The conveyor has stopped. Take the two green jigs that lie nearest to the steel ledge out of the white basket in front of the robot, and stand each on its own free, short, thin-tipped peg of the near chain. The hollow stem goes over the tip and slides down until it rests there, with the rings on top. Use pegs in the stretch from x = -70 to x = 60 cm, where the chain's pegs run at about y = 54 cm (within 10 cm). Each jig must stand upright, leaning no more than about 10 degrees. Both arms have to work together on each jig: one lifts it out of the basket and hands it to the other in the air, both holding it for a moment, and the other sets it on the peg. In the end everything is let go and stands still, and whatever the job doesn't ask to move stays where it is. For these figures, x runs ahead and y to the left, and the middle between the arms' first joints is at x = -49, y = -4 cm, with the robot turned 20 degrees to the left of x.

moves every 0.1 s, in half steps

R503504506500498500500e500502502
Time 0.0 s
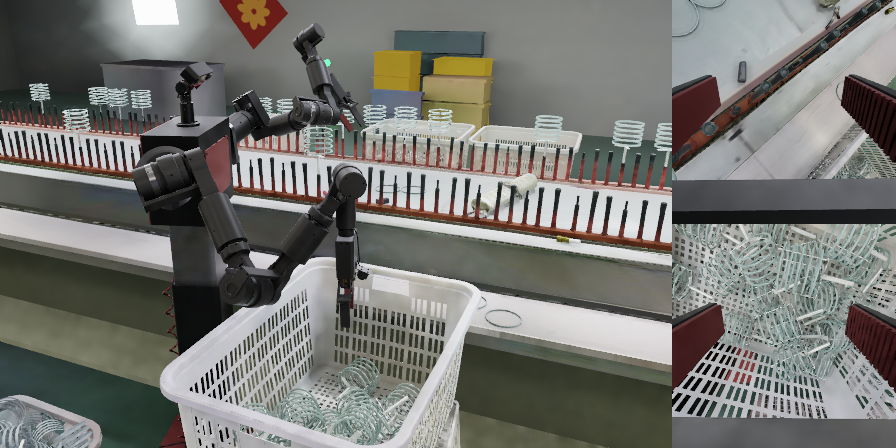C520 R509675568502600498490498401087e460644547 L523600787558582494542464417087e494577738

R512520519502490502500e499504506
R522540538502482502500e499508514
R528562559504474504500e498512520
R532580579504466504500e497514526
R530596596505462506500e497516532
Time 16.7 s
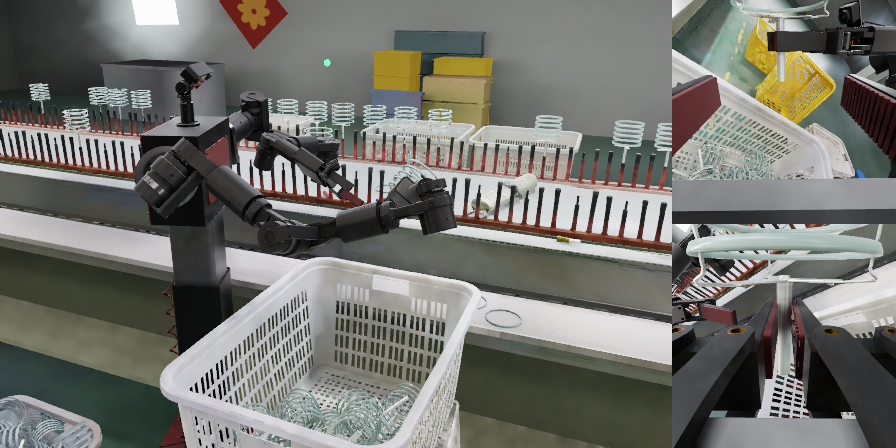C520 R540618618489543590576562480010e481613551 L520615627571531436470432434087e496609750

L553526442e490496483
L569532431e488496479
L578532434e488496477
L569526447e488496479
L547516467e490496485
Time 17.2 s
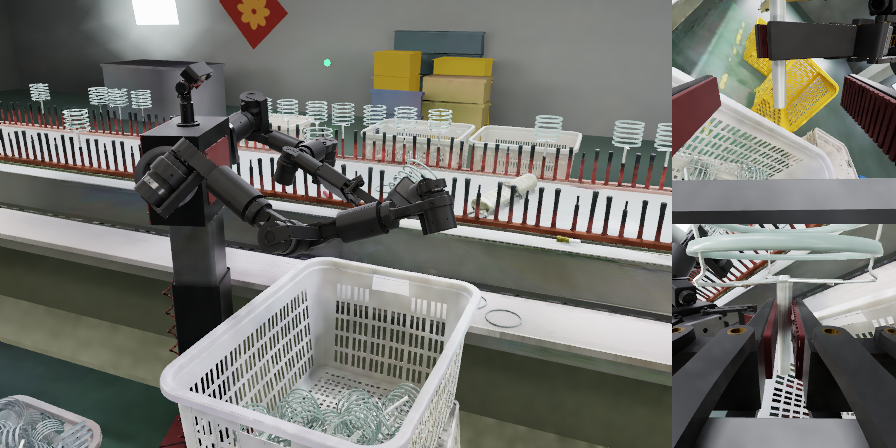C520 R540618618489543590576562480010e481613551 L536622613571531437470432433087e494608746

L521508486e495498492
L506502497
hold
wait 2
L498500500500500500460
L500500500500500500460
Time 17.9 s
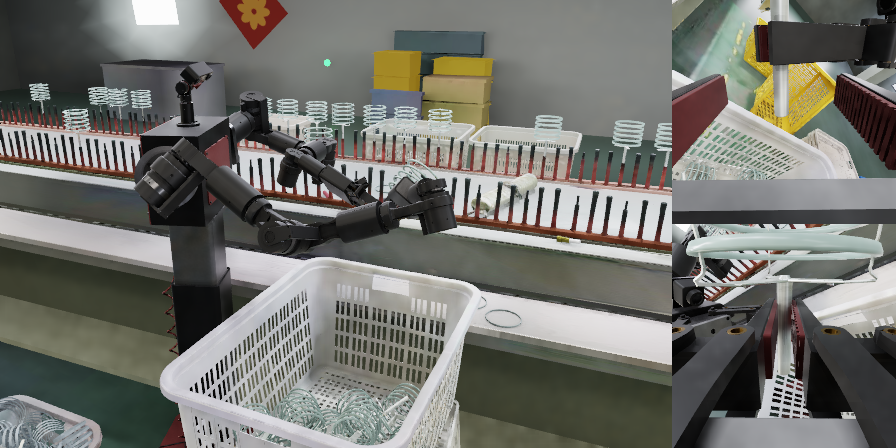C520 R540618618489543590576562480010e481613551 L538623611571531437470432433069e493608746

L500500500500500500460
L500500500500500500460
L500500500500500500461
L500500500500500500474
L500500500500500500489
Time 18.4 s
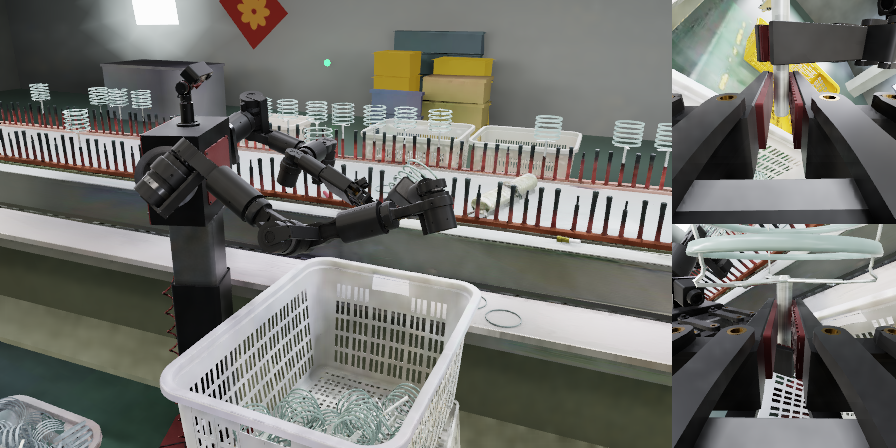C520 R540618618489543590576562480010e481613551 L538623612571531437470432433012e493608746

L500500500500500500489
L500500500500500500489
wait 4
R500500500500500500514
R500500500500500500513
R500500502500500500512
hold
hold
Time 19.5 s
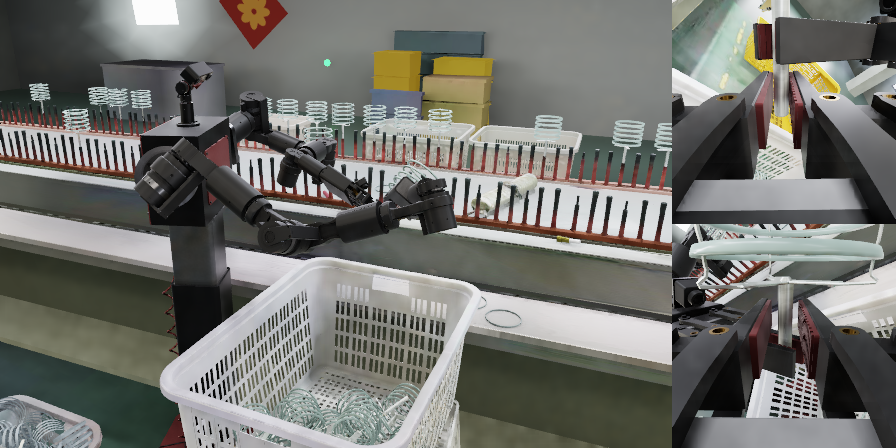C520 R540618618489543590576562480021e481612551 L538623612571531437471432433012e493608746

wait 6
R502494482e501486494
R505480445e504456480
R506468417e505434469
R503468427e503440474
R501482466e501470488
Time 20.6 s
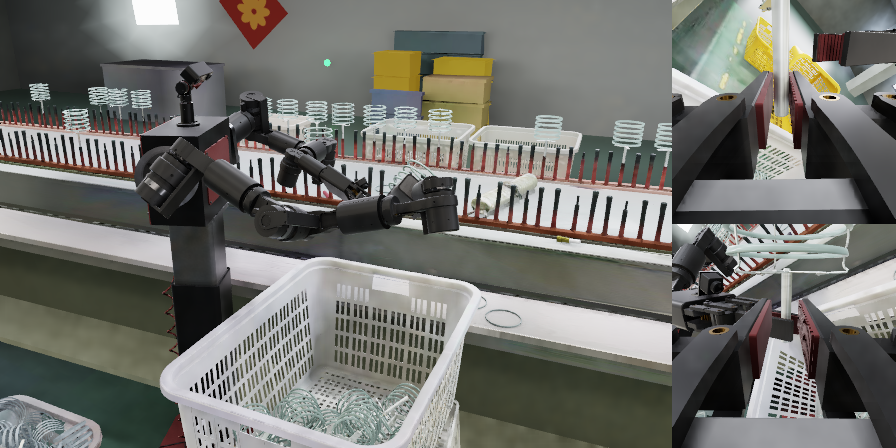C520 R541613605489543590576561481021e482604547 L538623612571531437471432433012e493608746

R501494492
hold
hold
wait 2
L511498509500496500490e500502498
L544494534503488494490e500508502
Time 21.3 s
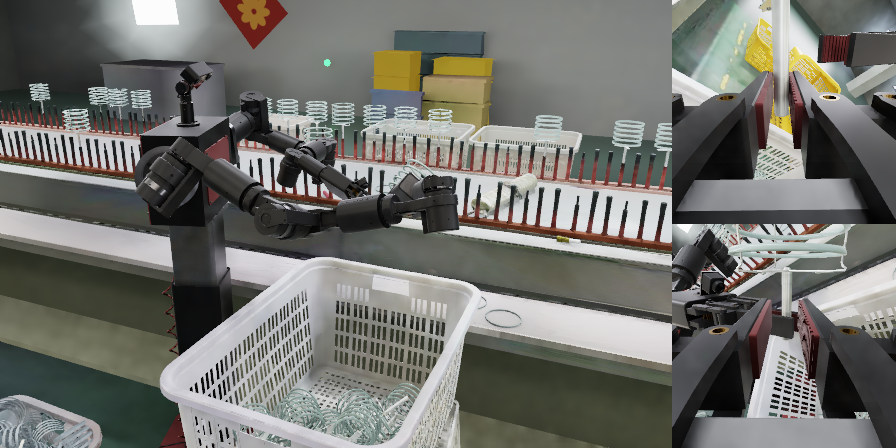C520 R541612604489543590576562480021e482603547 L539623613573530438471432432012e493609746

L586492572509476487490e501516508
L620492615513462485490e499526512
L645492660516450482490e500532518
L651496702522442482490e500538524
L641502743528434483490e499544526
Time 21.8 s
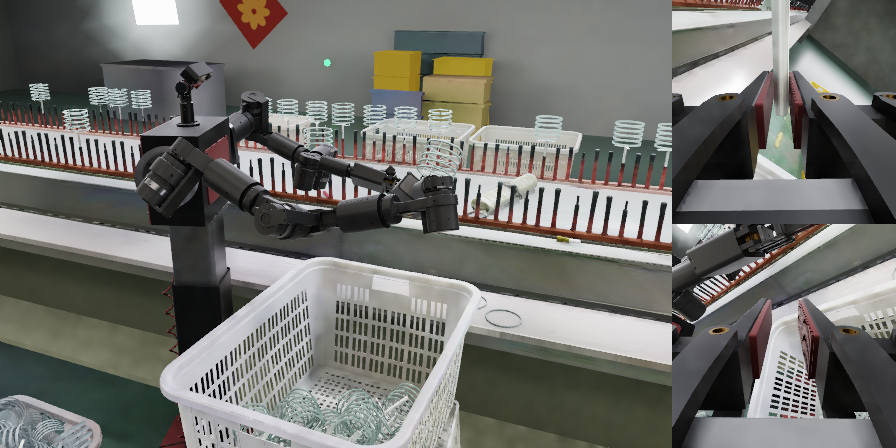C520 R541612604489543590576562480021e482603547 L572620651595523477492448415012e493616750

L618508778531426487490e497546530
L582514801533422491490e495548533
L541518809538420496490e493550535
L496520804538420502490e491548533
L456520782535420505490e489546533
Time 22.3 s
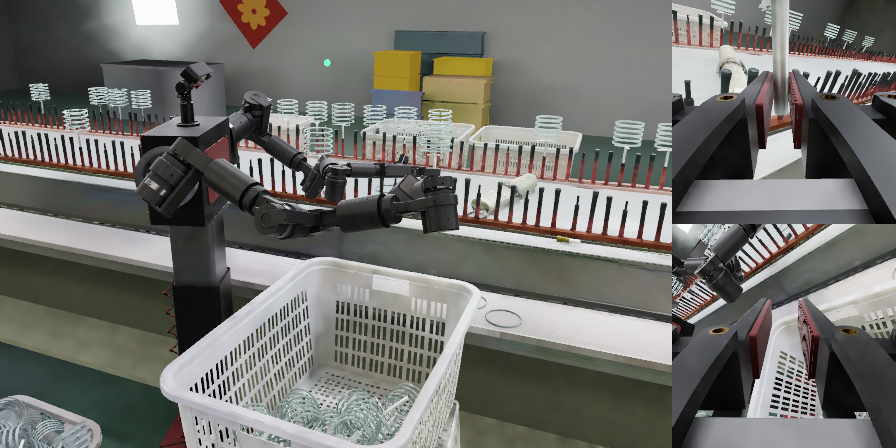C520 R541612604489543590576562480021e482603547 L583622728585513550552477418012e492627758

L425520751533424507490e489542531
L405518711531432509490e489540531
L398514669525440510490e489534529
L406512626519450508490e490528523
L426508586515464507490e492522517
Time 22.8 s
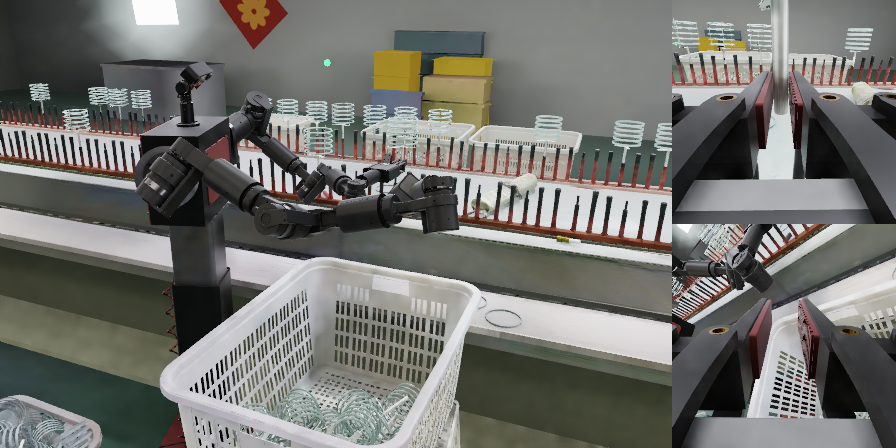C520 R541612604489543590576562480021e482603547 L561625773546501589589498454012e489636764

L454504547508480503490e495514513
L482504518502492500490e499506506
L496502504
hold
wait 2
L502504504
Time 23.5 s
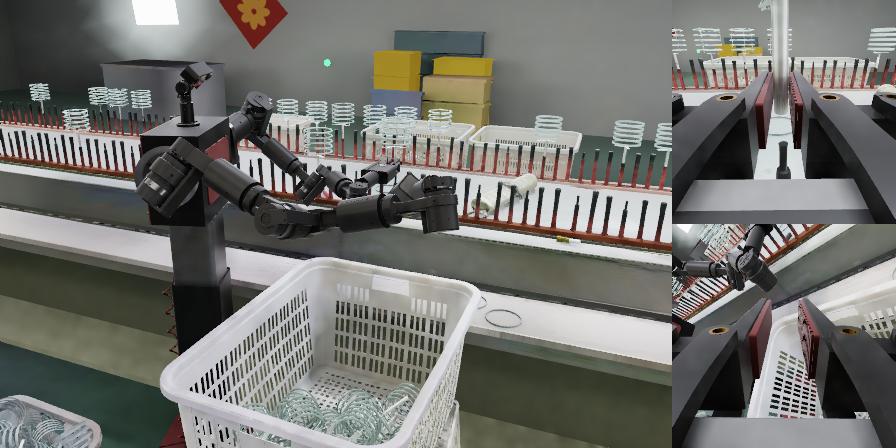C520 R541612604489543590576562480021e482603547 L557626777541500591591500459012e489637766

L503508506
L503510506
L502510504
L502508504
L502508504
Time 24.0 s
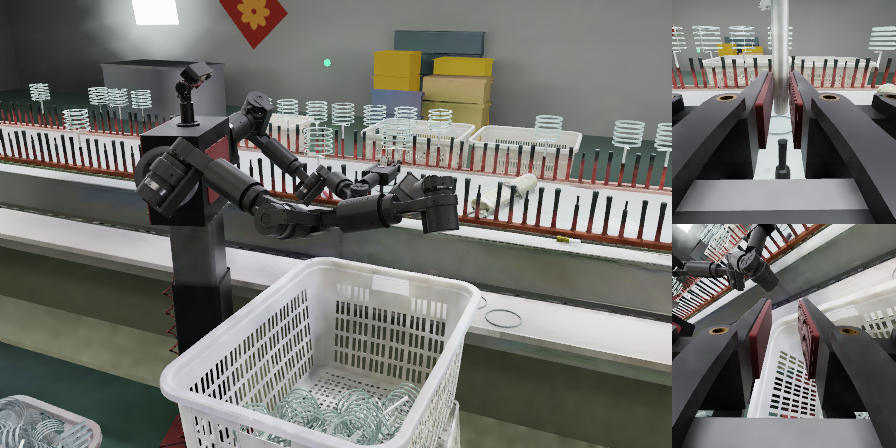C520 R541612604489543590576562480021e482603547 L557628778540500591591500460012e488638766

L502508504
L502504502
L502504502
L502506502
L500506500
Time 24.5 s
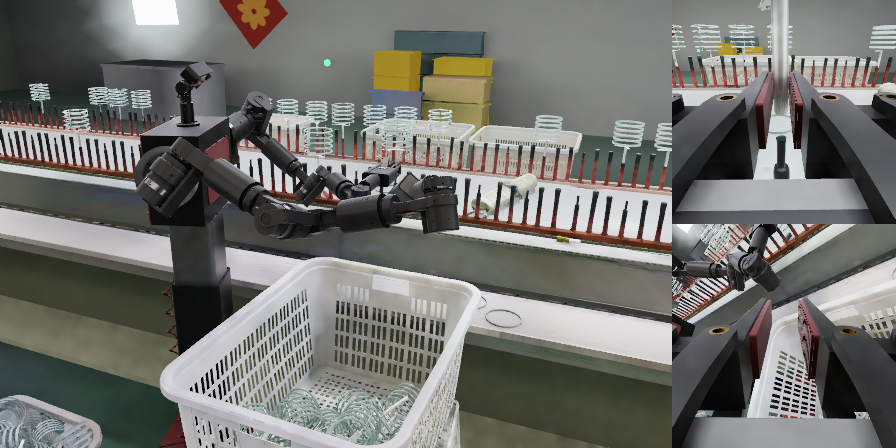C520 R541612604489543590576562480021e482603547 L558629779540500592592500460012e488639767

L500506500
L500506502
L500506502
L500504500
L500504500
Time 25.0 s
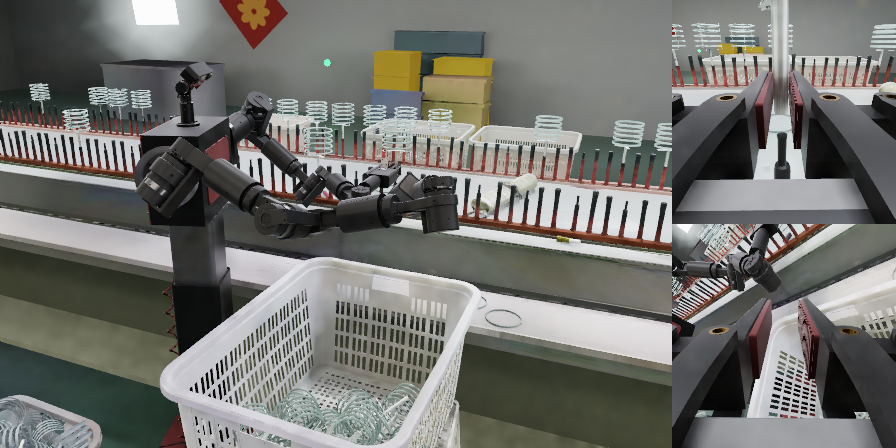C520 R541612604489543590576562480021e482603547 L558630779540499592592500460012e488639767

L502506500
L502506502
L500506502
L500506500
hold
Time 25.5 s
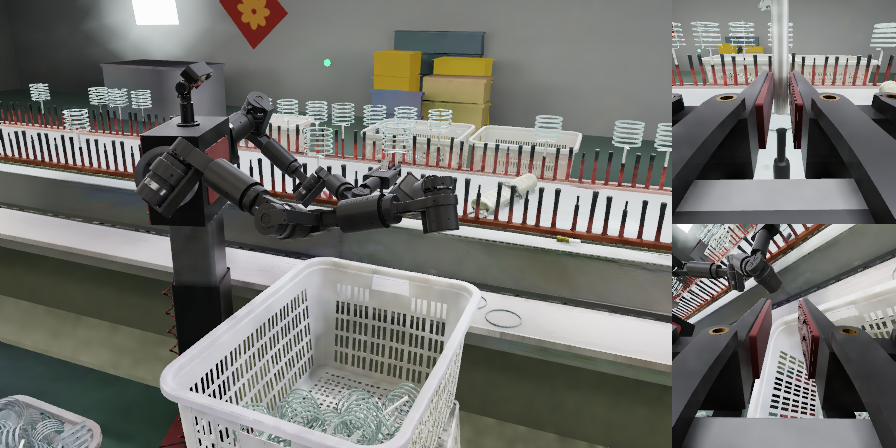C520 R541612604489543590576562480021e482603547 L558631779540499592592500460012e487639767

hold
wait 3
L500504500
L500508498
L500510498
L500508498
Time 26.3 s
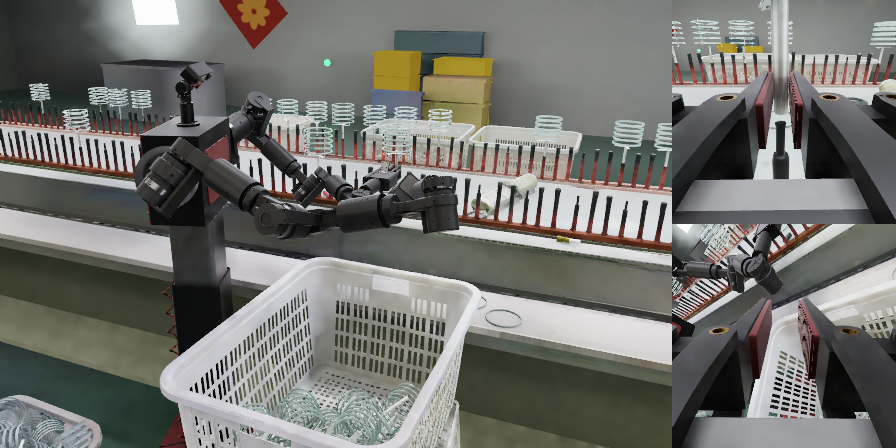C520 R541612604489543590576562480021e482603547 L558633779540499592592500460012e487640766

L500506498
L500506500
L500508500
L500504500
L498502498
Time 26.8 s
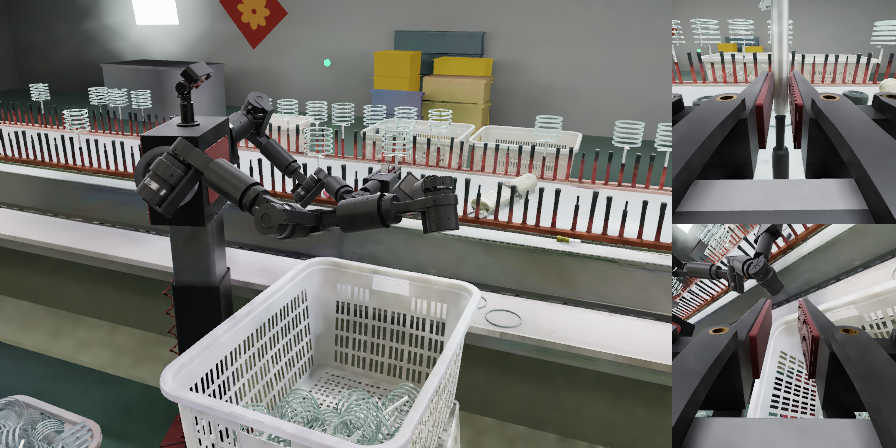C520 R541612604489543590576562480021e482603547 L558634779540499592592500460012e486640766

L498504498
hold
L500502498
L498504496
L498504496
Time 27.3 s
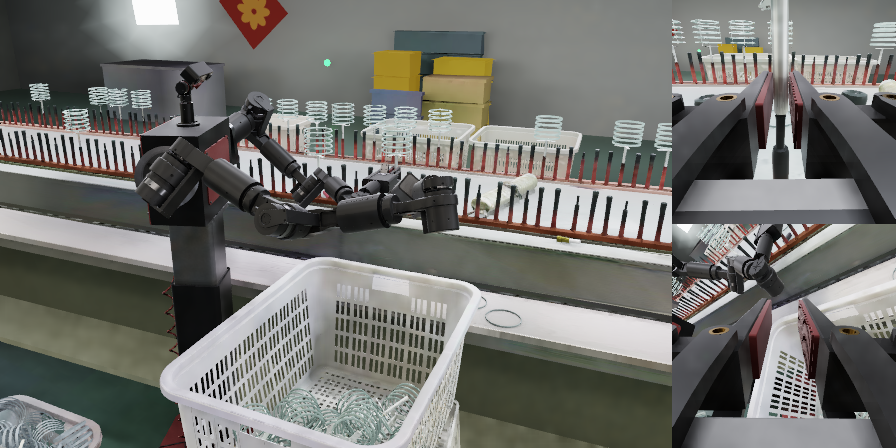C520 R541612604489543590576562480021e482603547 L558634778540499592592499460012e486640766

L500506498
L500508498
L500506498
hold
L500502500
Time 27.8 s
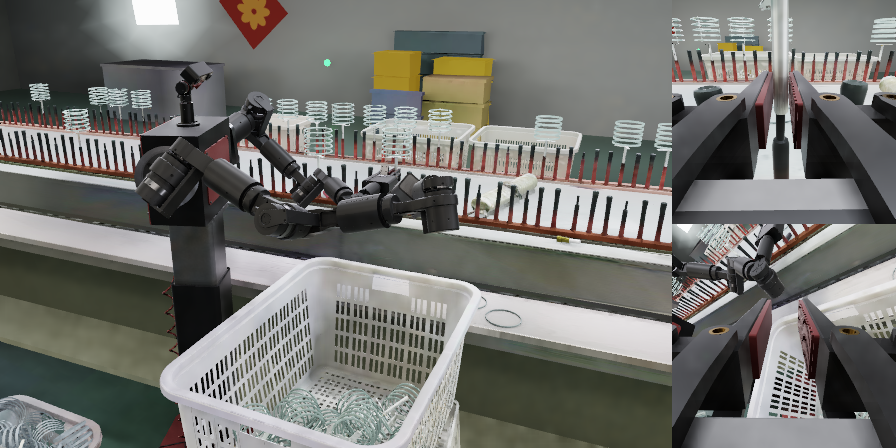C520 R541612604489543590576562480021e482603547 L558636778540499592592500460012e485641765

L500504502
L500506502
L500504500
hold
Le507494505
